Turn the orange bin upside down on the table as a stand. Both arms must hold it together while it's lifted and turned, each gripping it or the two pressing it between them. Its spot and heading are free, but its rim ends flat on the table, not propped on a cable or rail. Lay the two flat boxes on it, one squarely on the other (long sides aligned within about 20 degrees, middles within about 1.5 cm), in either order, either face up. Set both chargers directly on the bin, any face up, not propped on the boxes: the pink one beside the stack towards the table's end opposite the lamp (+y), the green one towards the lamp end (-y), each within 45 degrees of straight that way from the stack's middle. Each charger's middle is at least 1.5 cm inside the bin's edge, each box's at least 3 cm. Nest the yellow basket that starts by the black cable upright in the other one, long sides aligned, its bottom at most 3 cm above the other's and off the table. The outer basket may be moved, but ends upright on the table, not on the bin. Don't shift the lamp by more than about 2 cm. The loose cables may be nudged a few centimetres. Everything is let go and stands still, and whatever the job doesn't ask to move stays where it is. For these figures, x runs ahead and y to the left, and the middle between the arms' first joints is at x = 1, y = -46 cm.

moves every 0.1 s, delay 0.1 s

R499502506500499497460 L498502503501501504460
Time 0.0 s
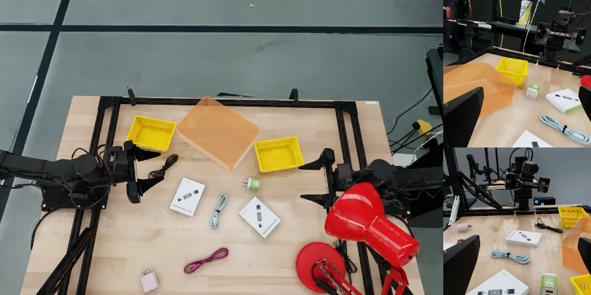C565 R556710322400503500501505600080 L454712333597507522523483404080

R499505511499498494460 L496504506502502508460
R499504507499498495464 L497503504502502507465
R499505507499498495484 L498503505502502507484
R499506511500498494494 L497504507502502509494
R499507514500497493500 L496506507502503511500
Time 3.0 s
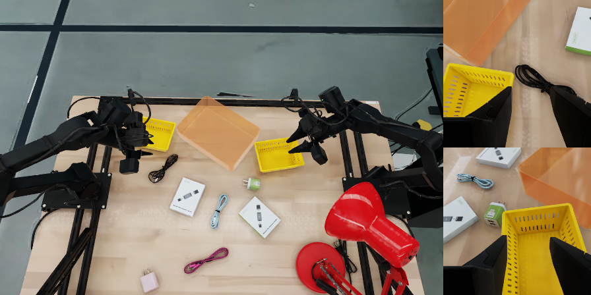C565 R553726358425563480488517598033 L442725354554583514499517401032

R500506510499498494500 L495504507502502509500
R500506512499498493500 L495505508502502509500
R499505512500498493500 L495505508502502509500
R499505511500499494500 L496504507502502508500
R500505510499499495500 L496504506502501508500
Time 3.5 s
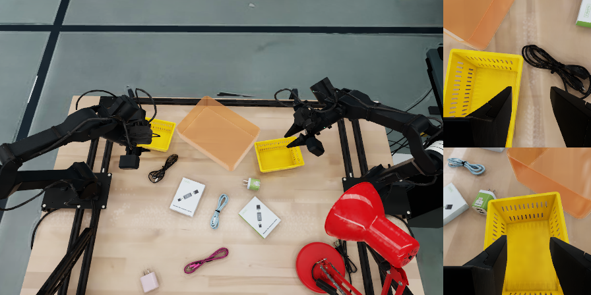C565 R553728364433570477486519597033 L440727358542589514493519402032

R500504509499499495500 L496504506501501508500
R500504508499498495500 L497503505501501507500
R500504507500498495500 L497503505501501506500
R500504506500499496500 L497503504501501505500
R500503506500499497500 L497503504501501505500
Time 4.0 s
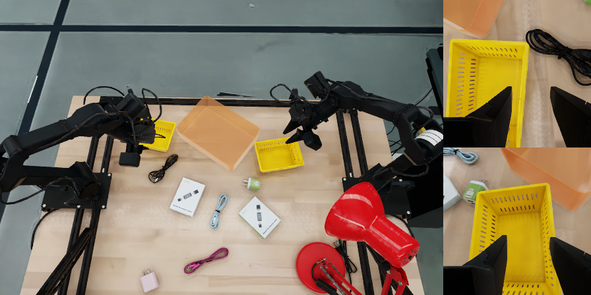C565 R553730368439575475486520597033 L438728361532593516489521403032

R500502505499499497500 L498502503501501504500
R500502504 L498502503501501503500
R500503504500500497500 L498502502500501503500
R500503504 L498501502500501504500
R500502504500499497500 L498501503501500504500
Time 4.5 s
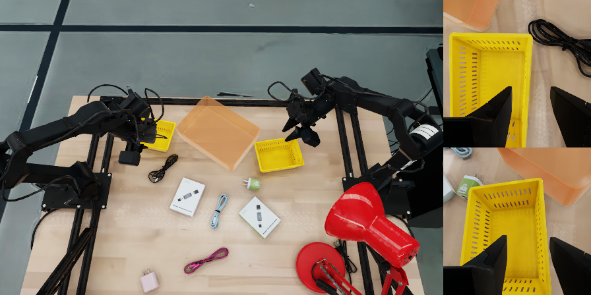C565 R553731370442578474486521597033 L437729362527595516485521403032

R500502504499499497500 L498502503501500504500
R499502504 L498503503501501504500
R499503504499499498500 L498502503501501503500
R500502504499499497500 L498501503501501503500
R500502504500499497500 L498501503500500504500
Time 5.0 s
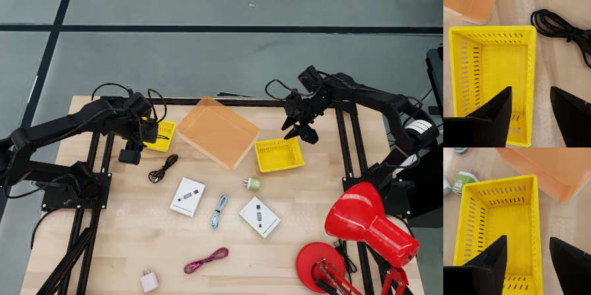C565 R552732372446579472485523596033 L436730363521596518483522404032

R500503504500499497500 L498502503500500504500
R500502504 L498502502500500503500
R500501501
hold
hold
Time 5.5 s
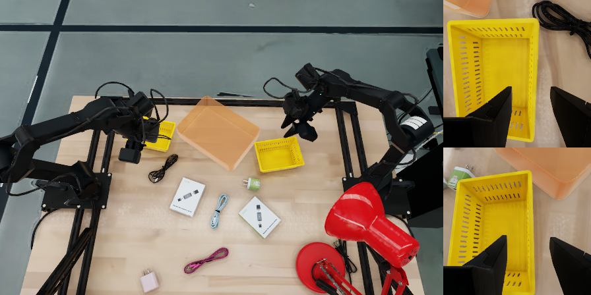C565 R552733374448581472485523596033 L436730364517597518481521404032

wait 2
R498506499 L501506501
R496511497 L503512501500501500500
R494514496 L503515501
R494512496499500501500 L503513500
R495511497 L502513501
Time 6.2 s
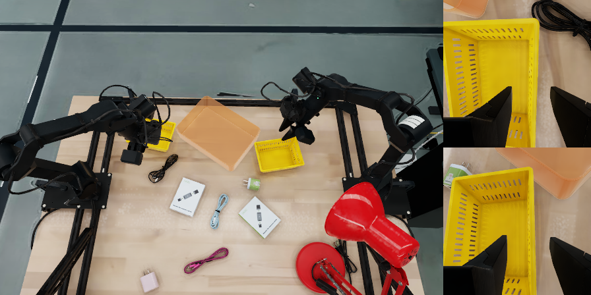C565 R551737373448581472484523596033 L437734364517597518480521404032

R495512498 L502514501500501500500
R495513497 L502515501
R496510497 L501512501
R496510497 L501512501
R495512498 L501513501
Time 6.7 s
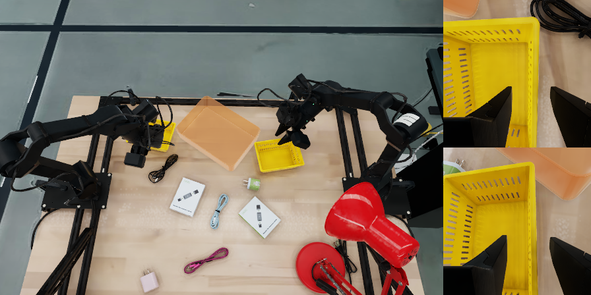C565 R548743371447580472484523596033 L438741365518597518479521405032

R495513498 L502513501
R497507499500499500467 L501508501500500500468
R499502499500499500467 L500503500500500500468
R500500500500500500480 L499500500500500500481
R500500500500500500495 L500500500500500500495
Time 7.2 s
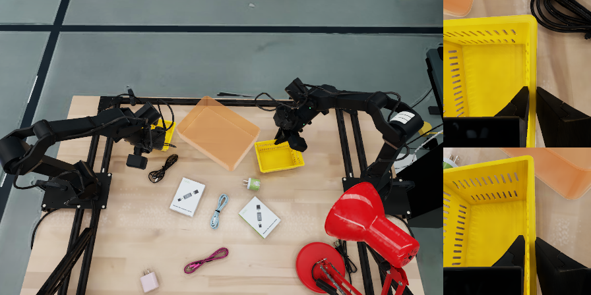C565 R547746371448580471484524596005 L438744365518597518479522405006

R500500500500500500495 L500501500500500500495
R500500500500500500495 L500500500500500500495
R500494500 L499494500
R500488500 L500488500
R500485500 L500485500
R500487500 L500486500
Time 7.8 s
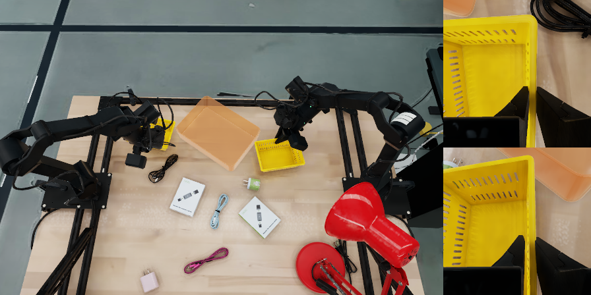C565 R547743371448580471484524596005 L438741365518597518479522405000

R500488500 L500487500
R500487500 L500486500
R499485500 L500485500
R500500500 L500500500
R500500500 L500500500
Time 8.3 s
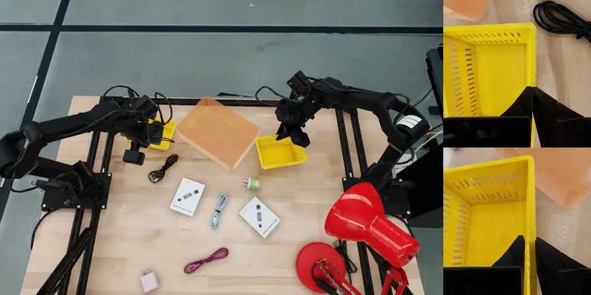C565 R547737371448580471484524596005 L438736365517597518479522405000

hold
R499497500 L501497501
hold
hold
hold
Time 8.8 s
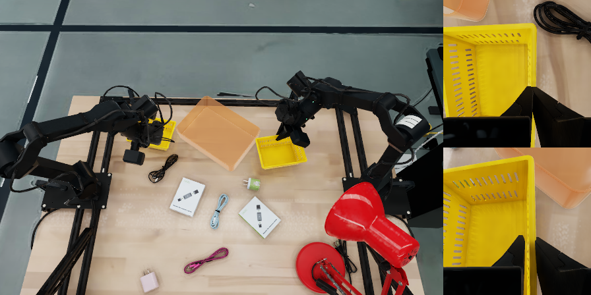C565 R547738371448580471484524596005 L438735365518597518479522405000

hold
L500500500500500500532
L500499500500500500532
L500499500500500500524
L500500500500500500505
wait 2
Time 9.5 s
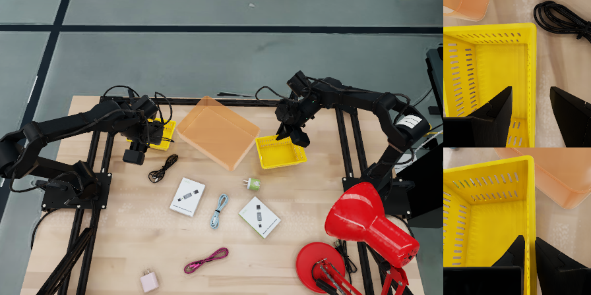C565 R547737371448580471484524596005 L438735365518597518479522405032

hold
L499505501
L498511502
L499515502
L501515501
L501510501
L501510501
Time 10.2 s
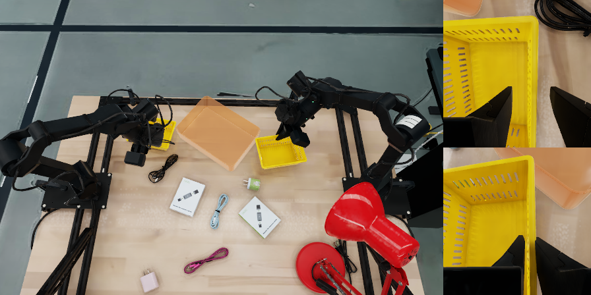C565 R547737371448580471484524596005 L438741366517597518479522405032

L501512501
L501510501
L500504501500499500468
L500501500500499500468
L500501499499500500481
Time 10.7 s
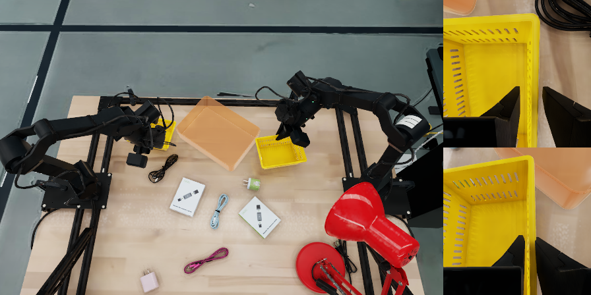C565 R547737371448580471484524596005 L438744366517597518480522404006

L500500500500500500495
L499500500500500500495
L499500500500500500495
R500494500 L500494499
R500489499 L500488500
R500485500 L500485501
R501487500 L500487500
